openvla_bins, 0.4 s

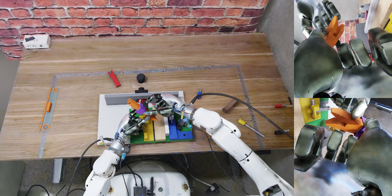R -2 48 1032, -99 13 4, 4 58 -81, 41, tips 39 -135 242, 41 -187 242, 32 -140 150, 53 -143 142, 67 -149 120. L 4 72 1046, 85 -46 -25, -4 -54 84, 27, tips -6 149 237, -7 190 237, 4 149 142, 22 154 132, 41 162 118. Camera 1123, 0 -48 -88

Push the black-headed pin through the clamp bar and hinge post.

138 127 127 128 128 128 118 128 128 128 128 128 128 128 128 128 128 128 128 128 128 128 128 128 128 128 128 128 0 128 128 128 128 128 128 128 128 128 128 128 128 128 128 128
